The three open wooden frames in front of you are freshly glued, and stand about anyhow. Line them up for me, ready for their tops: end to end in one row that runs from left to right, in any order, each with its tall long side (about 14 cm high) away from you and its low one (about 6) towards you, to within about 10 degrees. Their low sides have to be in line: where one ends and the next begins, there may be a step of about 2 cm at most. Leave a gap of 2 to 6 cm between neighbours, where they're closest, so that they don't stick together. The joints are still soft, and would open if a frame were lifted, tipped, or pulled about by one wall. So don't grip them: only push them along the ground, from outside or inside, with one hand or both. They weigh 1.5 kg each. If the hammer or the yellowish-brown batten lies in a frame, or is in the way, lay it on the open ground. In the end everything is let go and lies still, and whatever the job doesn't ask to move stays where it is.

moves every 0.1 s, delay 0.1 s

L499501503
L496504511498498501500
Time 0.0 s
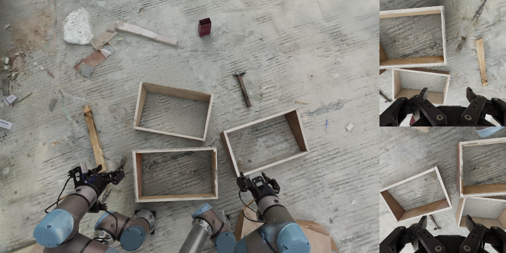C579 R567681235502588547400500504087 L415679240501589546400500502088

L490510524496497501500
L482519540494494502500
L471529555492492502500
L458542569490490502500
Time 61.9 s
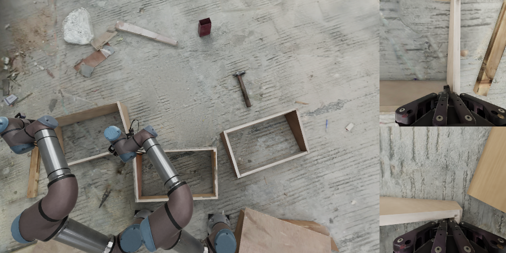C579 R392772268487598487536493407000 L270753296488598516405494470000

R489500476497496502500 L491499490500503501500
R489500476497496502500 L492498490500504501500
R490501476497497502500 L493498491500504501500
R490501476497497502500 L494497491500504501500
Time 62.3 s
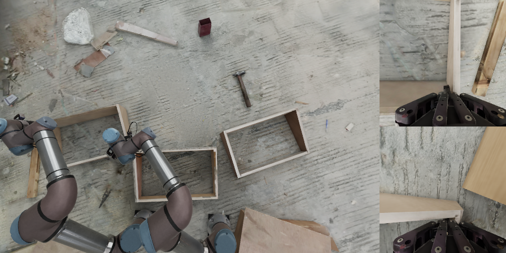C579 R389772262486598484539491408000 L269753294488598516404493473000

R491501475497496501500 L494498492500504501500
R491500475497496501500 L495498492500504501500
R491500475497496501500 L495498492500504500500
R492500474498496501500 L497498493500504500500
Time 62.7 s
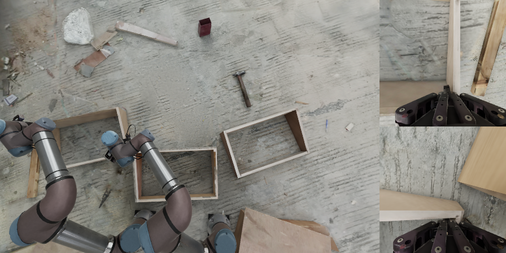C579 R387772257485597481541489410000 L268753292488598516403493476000

R493500474498496500500 L498497493500504500500
R493500474499496500500 L499497493500505500500
R494500474499496500500 L500498493500505500500
R494500474499496500500 L500498493500505500500
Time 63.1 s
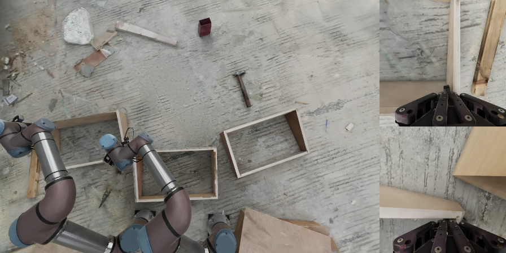C579 R385772251485597479544488411000 L267753291489598516402493480000

R494500474499496500500 L501498493500505500500
R495500474499496500500 L502497493500505500500
R496500474500497500500 L503497493500505500500
R497500474500497500500 L504497493500505499500
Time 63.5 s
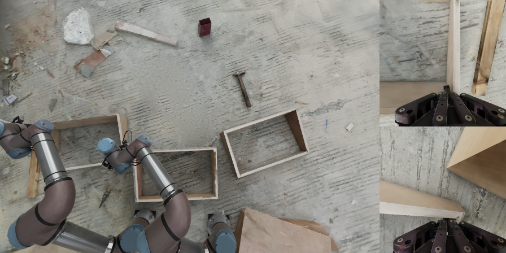C579 R384772246485597478547487412000 L268753290490598516402493483000

R497500474500497500500 L505498494500505499500
R498500474500496500500 L505498494500505499500
R498500474500496500500 L506498494500505499500
R499500474500496500500 L507498494500505499500
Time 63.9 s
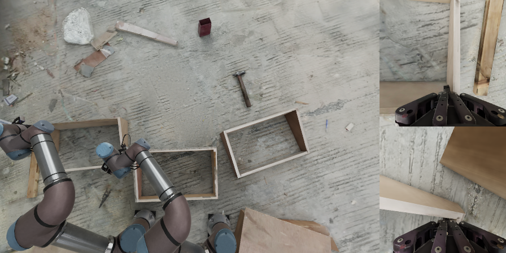C579 R383772239486597478549488414000 L269753288491598517401493488000

R500500474500496499500 L508498494500505499500
R500500474500496499500 L508498495500505499500
R501499474500497499500 L508498495500505499500
R502499474500497500500 L509497496500505499500
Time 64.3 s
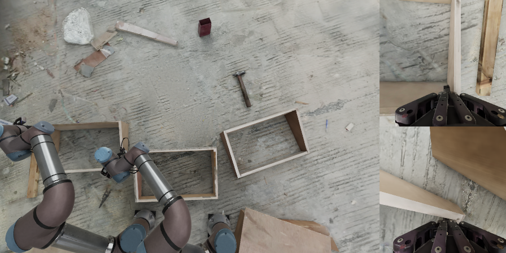C579 R383771234487597478551487415000 L271753287493598517401494491000

R503499474500497500500 L510497496501504499500
R504499474500497500500 L512497497501504499500
R505499474500497500500 L512498497501504498500
R505499474500496499500 L513498498500505498500
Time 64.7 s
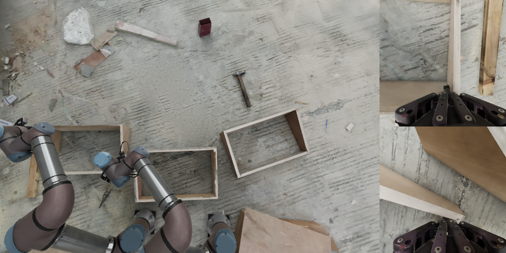C579 R384771227487597477553487416000 L273753286494598517400495495000

R505499474500496499500 L513498498500505498500
R505499474500496499500 L513498498500505499500
R506499475500497499500 L513498497500504499500
R506499475500497500500 L513498497500504499500
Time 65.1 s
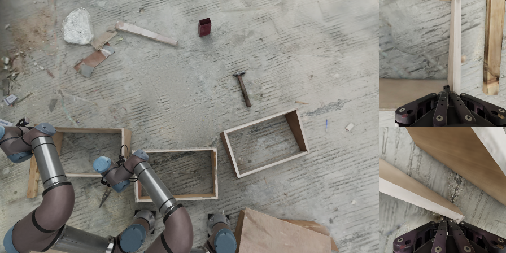C579 R385770221488597477556487418000 L276753286497598517400497499000

R502499482 L511497495500503499500
R498498490 L509496492501503499500
R493497499 L508494489
R489495506 L506493487
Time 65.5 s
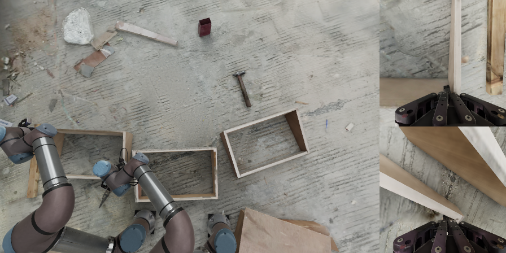C579 R386770217489597477557487419000 L279753285498599517400498502000

R488491509 L506488486500501499500
R488489511499501500500 L506484486
R489486511 L508481487
R492483509 L506482490
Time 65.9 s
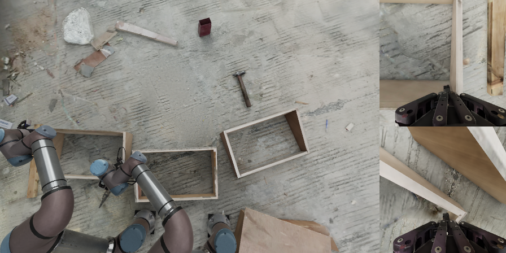C579 R383768219489597477557487419000 L281751282499599517400498503000

R495481507 L504483493
R497479504 L502485496
R499478503 L501486497
R499475502 L500486498
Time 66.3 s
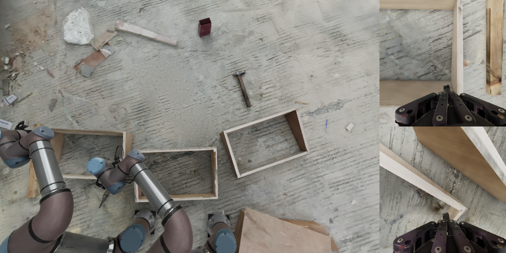C579 R382764220489596476557487419000 L282748280499599517400499503000

R499474502 L500486499
R500474501 L500486499
R500474501 L499486499
R500475501 L499488499
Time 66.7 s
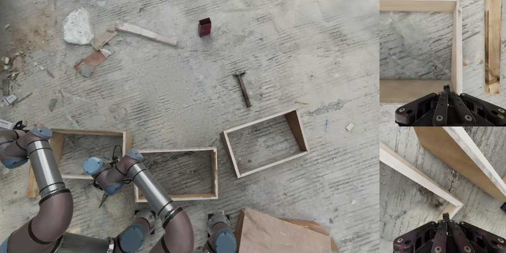C579 R382758220489596476557486419000 L282745280499599517400499503000

R500476501 L499489499
R500477501 L499491499
R500479502 L499492499
R500480502 L499494499
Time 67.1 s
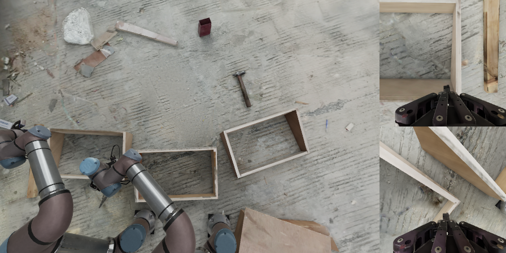C579 R382752220489596476557486419000 L282743280499599517400499503000

R500482502 L500494499
R500484501 L500495499
R499485501 L500495500
R499487501 L499495500
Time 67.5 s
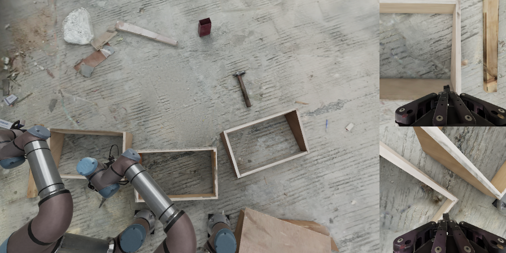C579 R382748220489596476557486419000 L282742280499599517400499503000

R499488501 L499495500
R500489501 L499495500
R500490501 L500496499
R500491501 L500496499
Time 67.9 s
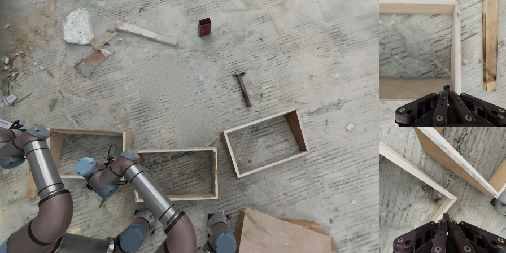C579 R382745220489596476557486419000 L282741280499599517400499503000

R500492501 L500497499
R500492501 L500497499
R500493501 L500498499
R499494501
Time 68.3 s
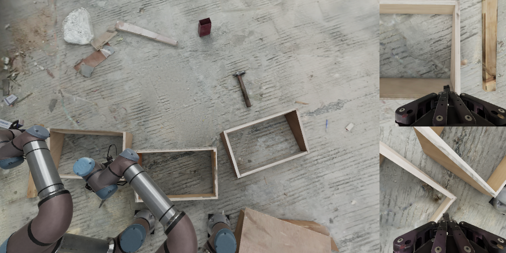C579 R382743220489596476557486419000 L282740280499599517400499503000

R499495501
R499496501
R500496501 L500501500
R500496501
